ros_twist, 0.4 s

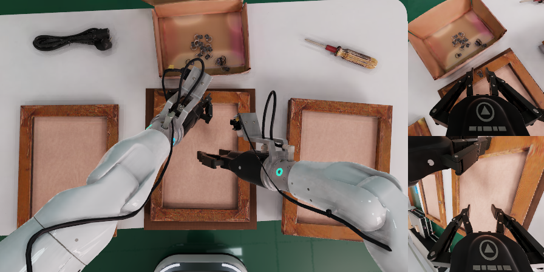R 458 -32 50, 15 49 -86, 9 -87 -49, 60. L 617 -9 41, 48 -29 -83, -51 -86 0, 35. Camera 447 -6 856, 7 -1 -100, 0 -100 1

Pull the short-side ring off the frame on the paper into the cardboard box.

right_twist: {linear: {x: 0.000, y: 0.000, z: 0.000}, angular: {x: 0.00, y: 0.00, z: 0.00}}
right_gripper: {position: 0.060}
left_twist: {linear: {x: -0.001, y: 0.001, z: -0.006}, angular: {x: 0.00, y: 0.00, z: 0.00}}
left_gripper: {position: 0.036}
